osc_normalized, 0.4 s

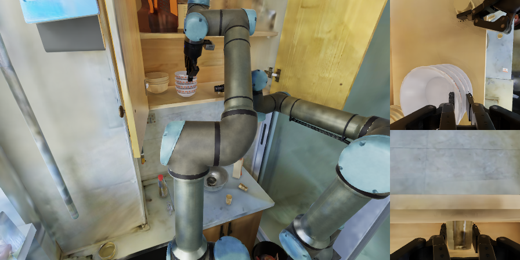R 580 -19 766, 93 0 -37, 0 100 0, 37. L 562 153 844, 35 0 -94, -94 1 -35, 19. Camera -269 436 1055, 82 -31 -49, -35 -94 0

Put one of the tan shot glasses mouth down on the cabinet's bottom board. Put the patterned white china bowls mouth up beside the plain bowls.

[0.003, -0.001, -0.025, 0.000, 0.000, 0.000, 1.00, 0.008, -0.002, -0.027, 0.000, 0.000, 0.000, 0.99]
